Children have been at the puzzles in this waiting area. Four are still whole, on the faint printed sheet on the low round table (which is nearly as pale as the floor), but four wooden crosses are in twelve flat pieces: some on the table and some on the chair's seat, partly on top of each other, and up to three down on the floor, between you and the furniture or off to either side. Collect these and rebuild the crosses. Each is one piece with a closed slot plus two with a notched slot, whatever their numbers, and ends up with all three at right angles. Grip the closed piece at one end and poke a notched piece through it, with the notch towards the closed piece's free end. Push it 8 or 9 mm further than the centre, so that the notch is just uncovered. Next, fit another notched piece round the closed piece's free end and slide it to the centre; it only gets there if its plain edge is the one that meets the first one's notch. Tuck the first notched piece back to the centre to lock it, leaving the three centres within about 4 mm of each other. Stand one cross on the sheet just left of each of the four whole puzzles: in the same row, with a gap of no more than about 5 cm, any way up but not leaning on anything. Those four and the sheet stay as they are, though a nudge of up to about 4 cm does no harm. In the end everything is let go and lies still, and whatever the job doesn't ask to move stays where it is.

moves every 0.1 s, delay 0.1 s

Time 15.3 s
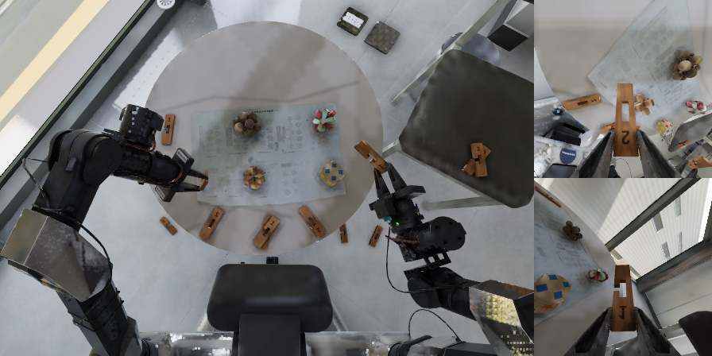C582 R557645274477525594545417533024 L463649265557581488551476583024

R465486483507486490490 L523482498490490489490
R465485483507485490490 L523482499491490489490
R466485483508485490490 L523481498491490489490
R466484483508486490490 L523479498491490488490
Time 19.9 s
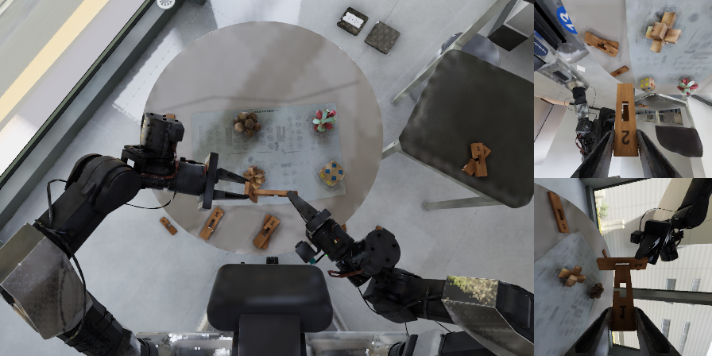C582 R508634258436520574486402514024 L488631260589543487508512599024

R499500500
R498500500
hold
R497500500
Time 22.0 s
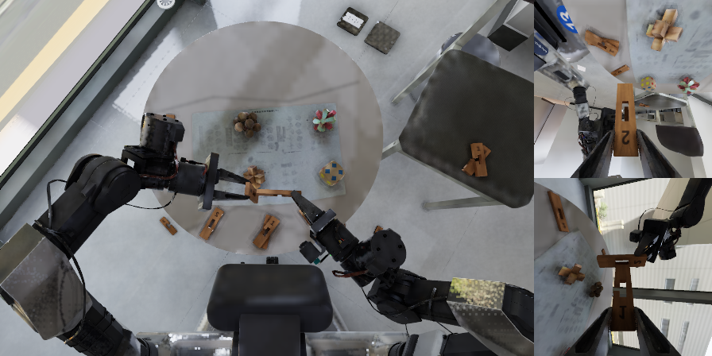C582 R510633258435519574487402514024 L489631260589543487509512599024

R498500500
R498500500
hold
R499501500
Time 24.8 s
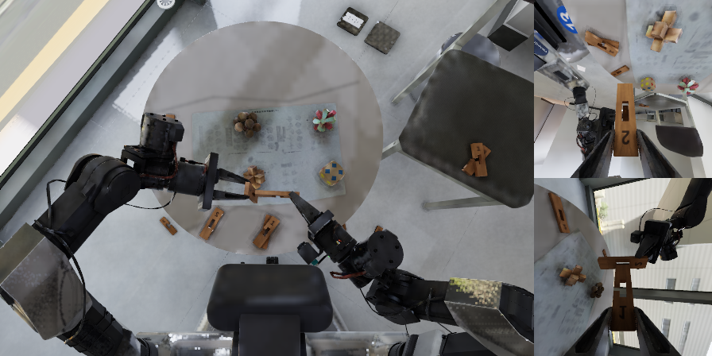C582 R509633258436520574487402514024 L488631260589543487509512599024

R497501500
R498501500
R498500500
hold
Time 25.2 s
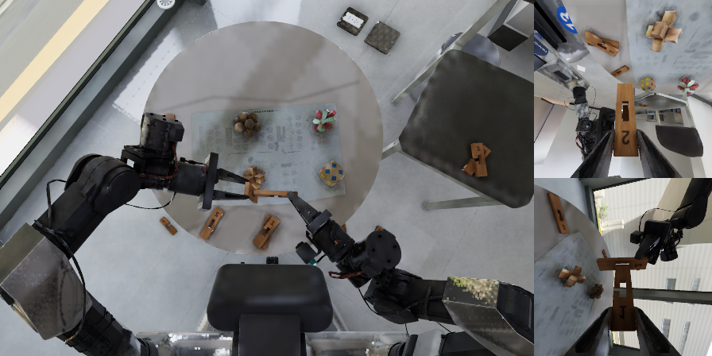C582 R508634258436520574486402515024 L488631260589543487509512599024

R498500500
hold
R498500500
R497500500
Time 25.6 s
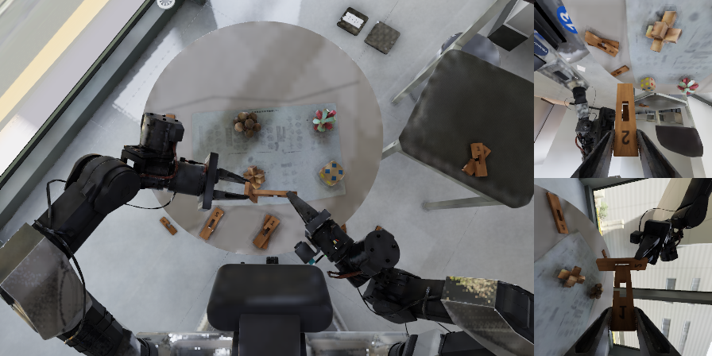C582 R507634258436520574486402515024 L488631260589543487508512599024

R496501499
R497500499
hold
hold
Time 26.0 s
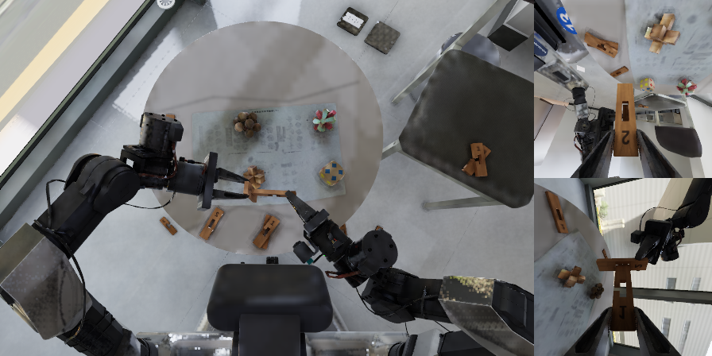C582 R507634258436520574486402515024 L488631260589544488508512599024

hold
R501500499
R504499500
R506499500
R507499500
R508499500
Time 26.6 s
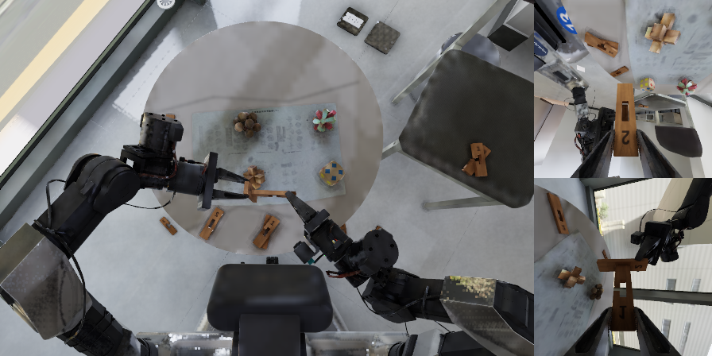C582 R507634258435520573486402514024 L488631260589543487508512599024

R509500500
R510500500
R510500500
R505500501
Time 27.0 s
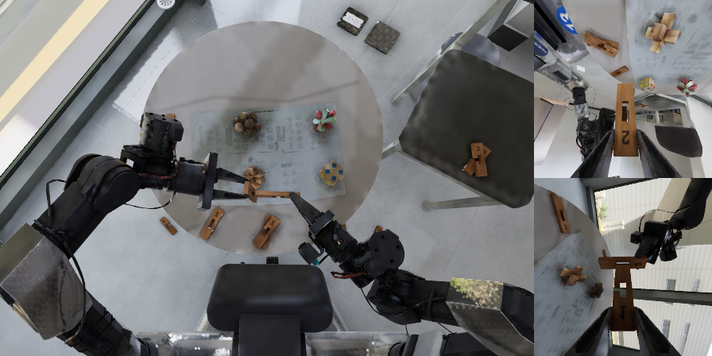C582 R510634258435520573486402514024 L488631260589543487508512599024

R501499501
R498500501
R497500501
R497500501
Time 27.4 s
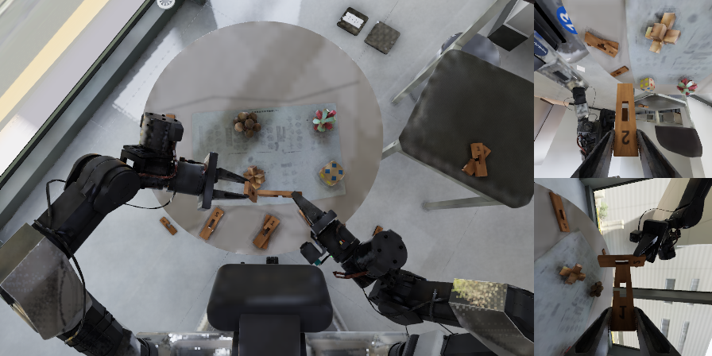C582 R510633258435519574487402514024 L488631260589543487508512599024

R498501500
hold
R499501500
hold
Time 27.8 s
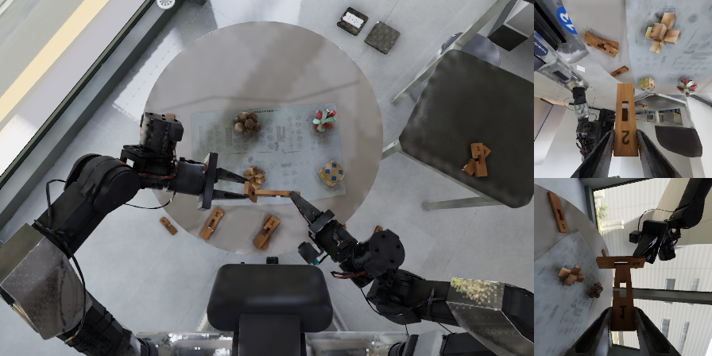C582 R509633258435519574487402514024 L488631260589543487508512599024

hold
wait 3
R504501500
R507502500
R508501500
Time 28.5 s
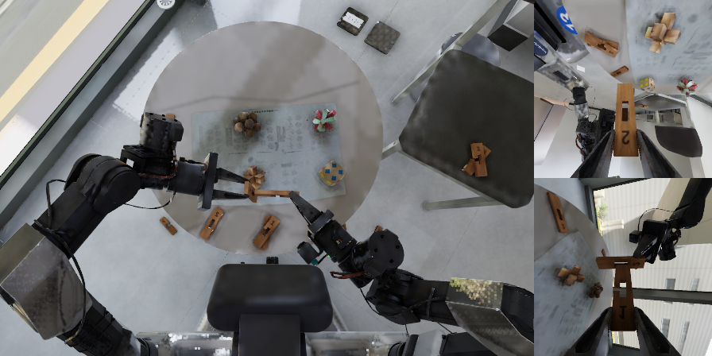C582 R509634258435520574486402514024 L488631260589543487508512599024

R504500501
R500498501
R497499501
R496499501
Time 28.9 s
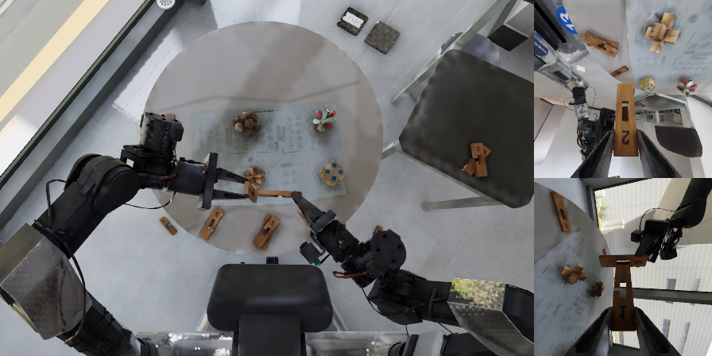C582 R510634258436520574486402514024 L488631260589543487508512599024

R497499501
R497500500
hold
R498501500
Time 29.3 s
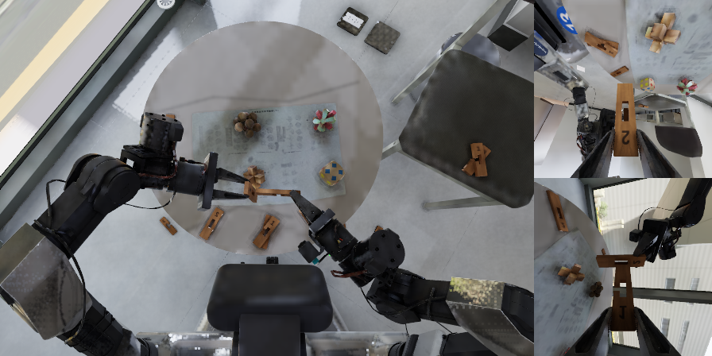C582 R509633259436519574486402514024 L488631260589543487508512599024

R499500500
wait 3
R499500500
R498500499
R497501499
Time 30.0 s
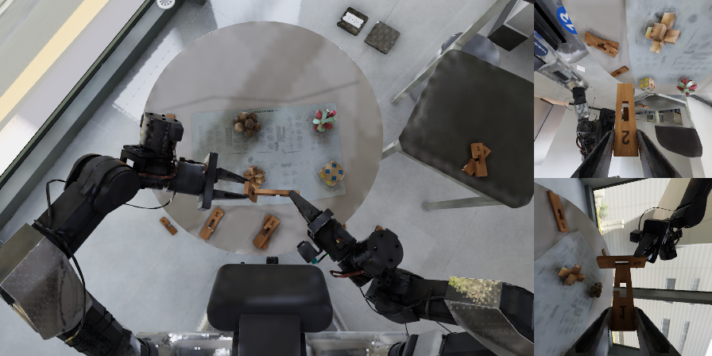C582 R508634258436520574486402514024 L488631260589543487508512599024

R496501499
R497500500
R498500500
R499500500
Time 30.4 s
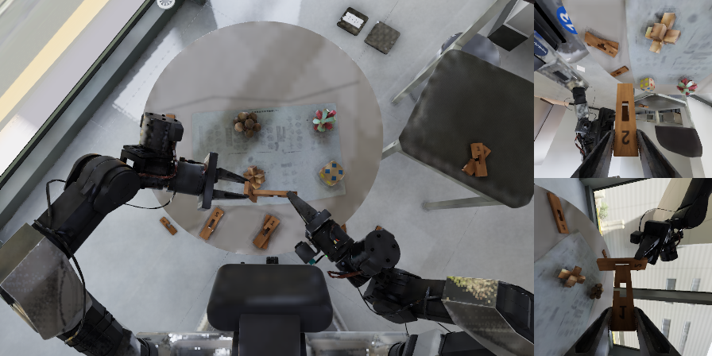C582 R507634258436520574486402514024 L488631260589543487508512599024

R498501500
hold
R498500500
R498500501
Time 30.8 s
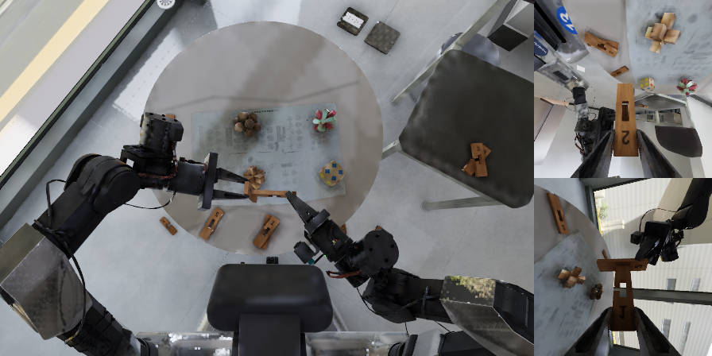C582 R507634258436520574486402515024 L488631260589543487508512599024

R497500500
R497500500
R497500500
R498500500
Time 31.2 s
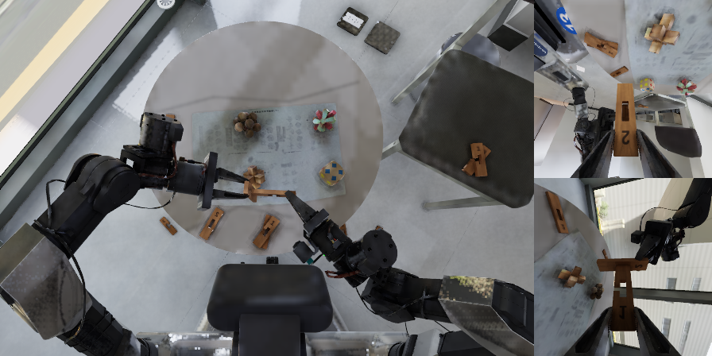C582 R507634258436520574486402515024 L488631260589544488508512599024

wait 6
R499501499
hold
R499501498
R500502498
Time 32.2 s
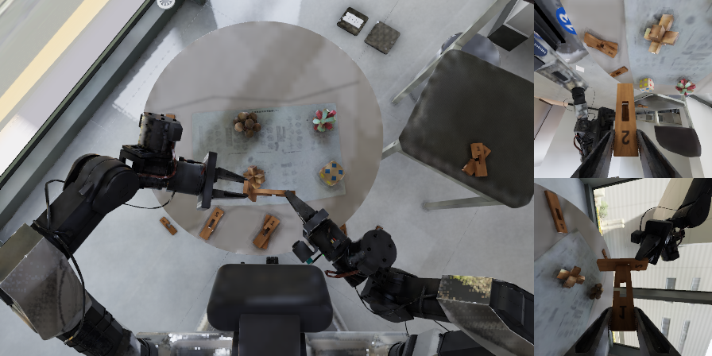C582 R507634259436520574486402514024 L488631260589544488507512599024

R500502498
R500503498
R500503498
R501502500
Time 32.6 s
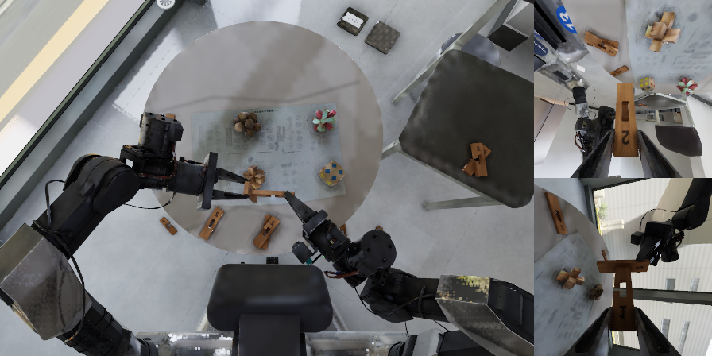C582 R506634258435519574487402514024 L488630260589543487508512599024

R500501501
hold
R499501500
hold
hold
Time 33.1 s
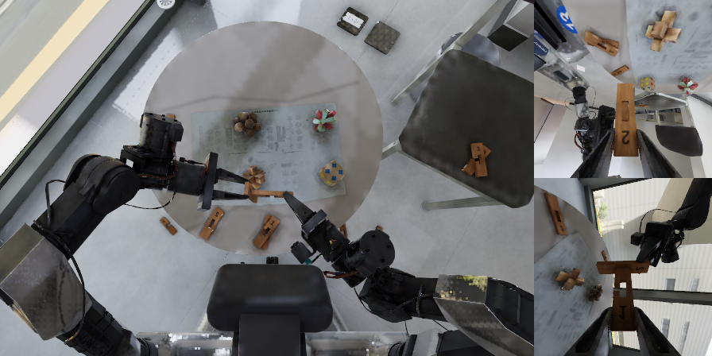C582 R506634258435519574487402514024 L488630260589543487508512599024

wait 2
R496501501
R491501501
R486502501
R485503500500499499490
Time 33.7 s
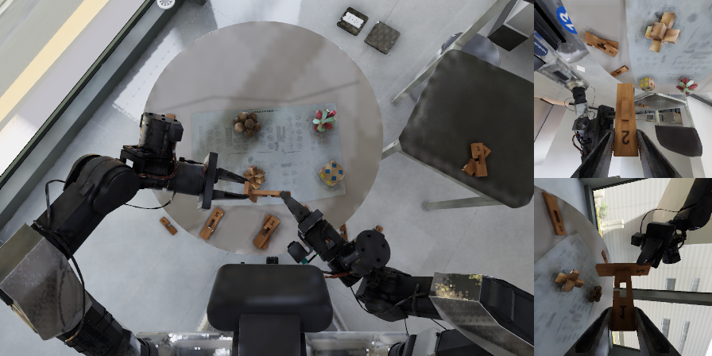C582 R503635258436520574486402514024 L488631260589543488508512599024

R485503500
R486503500
R487503499
R488503499500499499490
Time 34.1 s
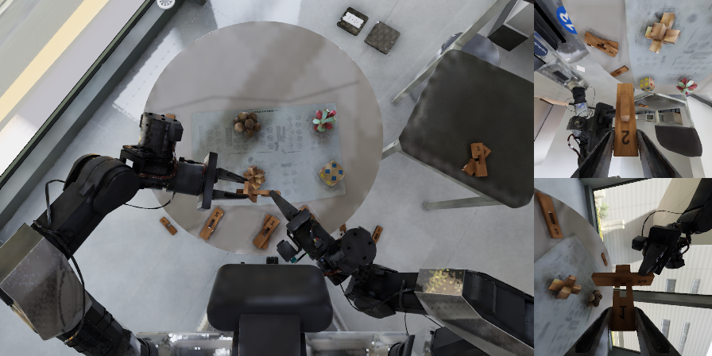C582 R498635259436520574486402514024 L488631260589543488508512599024

R490503499
R491502500
R492502500
R491501500
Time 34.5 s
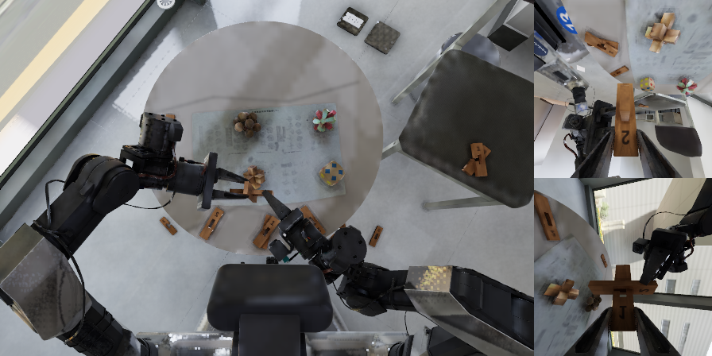C582 R495636259435520574485402514024 L488631260589543488508512599024

R493501500
R496501499
hold
hold
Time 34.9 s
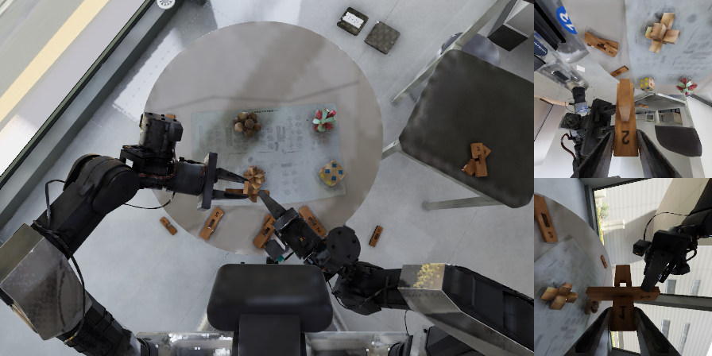C582 R493636259436520574485402514024 L488631260589543488508512599024

hold
R499500500
R498499500
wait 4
R500499500500499500522
R500499500500499500522
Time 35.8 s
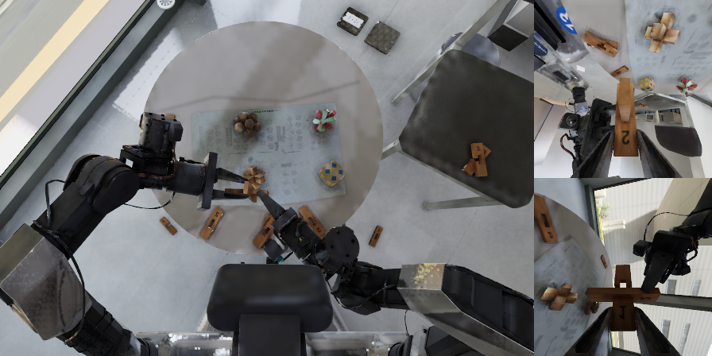C582 R492636259435520573485402514027 L488631260589543488508512599024

R501499501500500501518
hold
hold
hold
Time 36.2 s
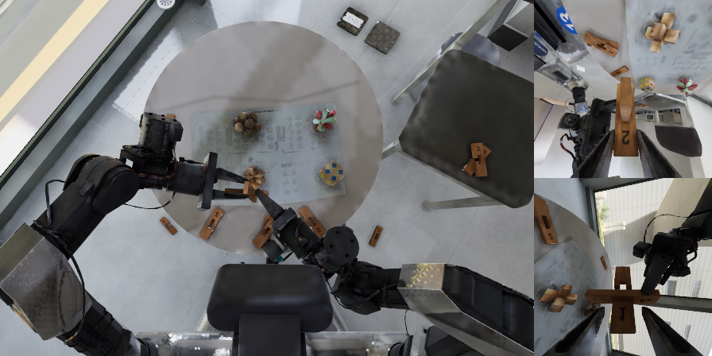C582 R492636259435520573485402514045 L488631260589543488508512599024

hold
R507498493
R514497485
R527497487497505503500
R536497491493509506500
R529498495494508505500
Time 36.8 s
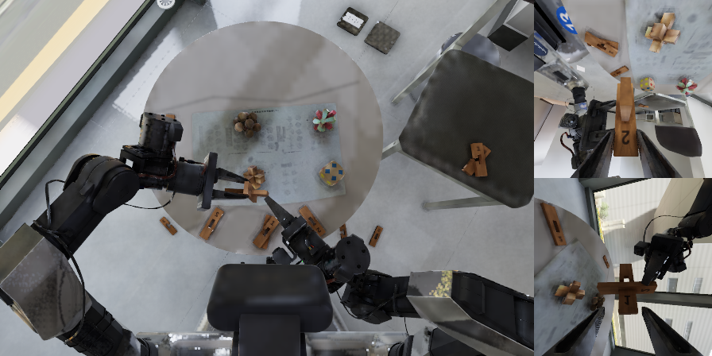C582 R501637254438522576489403520045 L488631260589543488508512599024

R530498500495508505500 L502500501507502498490
R535501503493510507500 L504500503513504497490
R532502503494509505500 L503500502511503498490
R533502505494510505500 L503500502512503498490
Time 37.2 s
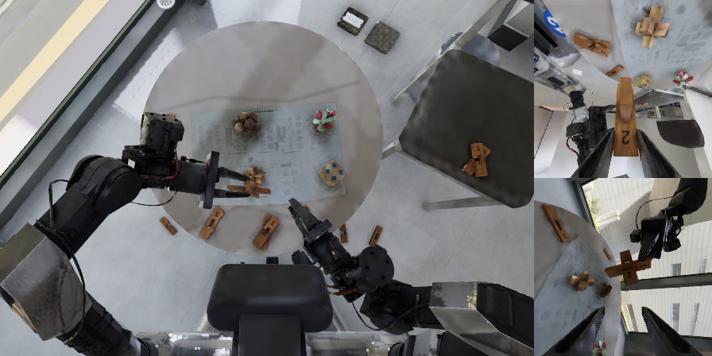C582 R511637254445525580499404529045 L489631261590542489512500599024

R536504507493511506500 L503499502515504498490
R532503507494510505500 L502499502512503499490
R533503507494510505500 L503498502512503499490
R536505507493511506500 L503499503514504498490
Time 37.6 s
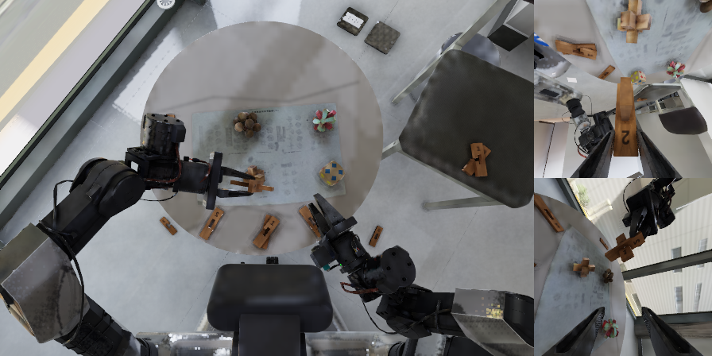C582 R523639256453528584512408537045 L491631262591541492517481597024

R532504507494510504500 L503499502512503498490
R533503507494510504500 L503499502512503498490
R536504508493511506500 L503499502515504498490
R532502507495510505500 L502499503512503499490
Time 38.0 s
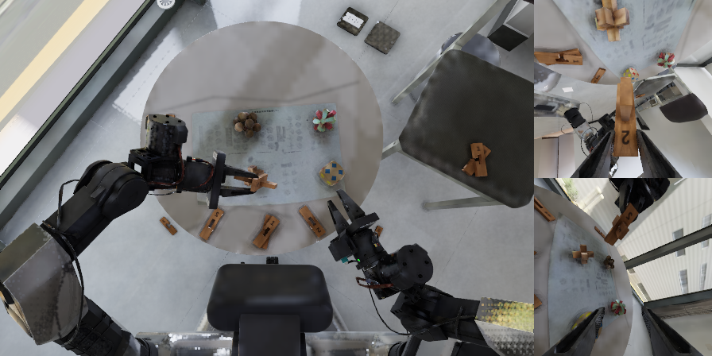C582 R535642258463534586525414544045 L492631263592539495521462590024

R533502507494510505500 L502499503512502499490
R536505507492511506500 L503499504515503499490
R533502508495510504500 L503499502512503499490
R534500509496511504500 L503499502512503499490
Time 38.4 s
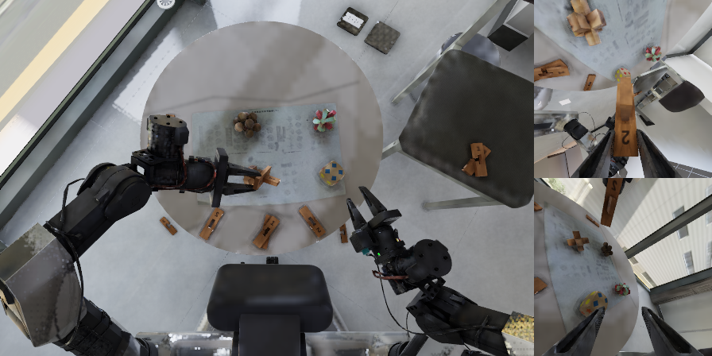C582 R547644260471540587536420549045 L494631264592538497524447581024

R537504508493512506500 L503499503514503499490
R533502508494510504500 L502499502512502499490
R534501508495511504500 L502499502512502499490
R537503509494512506500 L503499503515503499490
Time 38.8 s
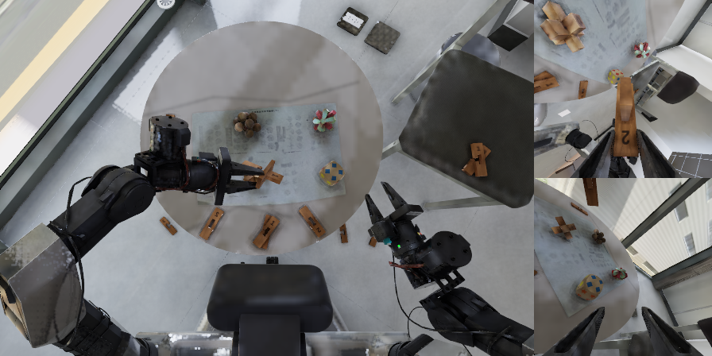C582 R558646262478547586549429551045 L495631265593537500526433569024

R533503507494510503500 L503498502512503499490
R535503508494511503500 L503499502512503499490
R536503508493512505500 L503500503515503499490
R534503507494511503500 L503500503512502499490
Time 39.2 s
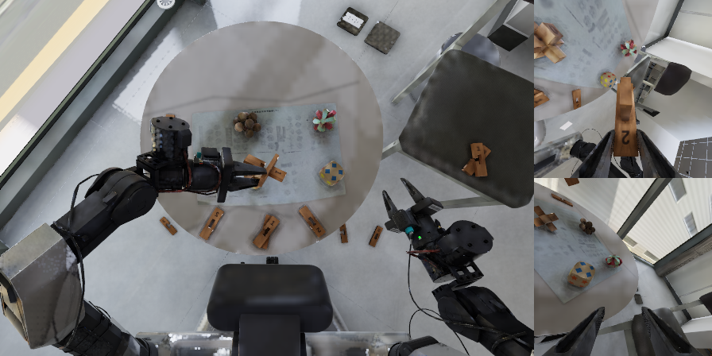C582 R571649265485554583561439551045 L496631267594534503528420553024

R534503507494511504500 L503500502512502499490
R537506508493512505500 L503499503515502499490
R533505508494511503500 L502500502512502500490
R534508507493511503500 L502499503512502500490
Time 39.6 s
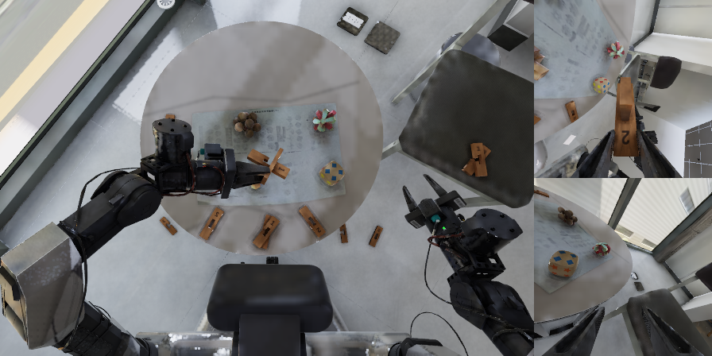C582 R583649267492560580571447546045 L498632267595532505528412538024

R536508507492511505500 L503499504515502500490
R533507507493510504500 L503500503512502500490
R534508507492511504500 L503500502512502500490
R537509507491512506500 L504500503515502499490
